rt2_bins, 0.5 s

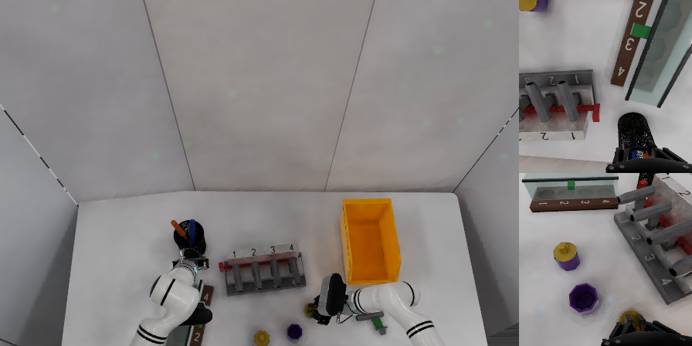R 359 -98 28, 13 48 -87, 97 -25 0, 12. L 470 215 139, 50 -1 -87, -3 100 -3, 24. Camera 56 58 1359, 48 -2 -88, -3 -100 0

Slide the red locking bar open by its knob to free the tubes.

0 128 128 128 128 128 128 145 122 88 110 133 154 142 160
